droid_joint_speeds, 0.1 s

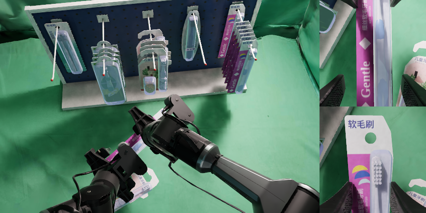R joints 49 111 -93 -13 49 100, 337 51 151, 41 25 -88, -62 -63 -47, 40. L joints -59 79 -45 53 48 -35, 259 128 152, 67 -5 -74, -60 -62 -51, 66. Camera -8 4 908, 49 2 -87, 0 -100 -2

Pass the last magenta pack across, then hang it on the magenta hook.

[-0.24, -0.13, 0.38, -0.09, -0.48, -0.45, 0.72, 0.33, 0.02, -0.34, -1.08, 0.00, 1.17, 0.13]
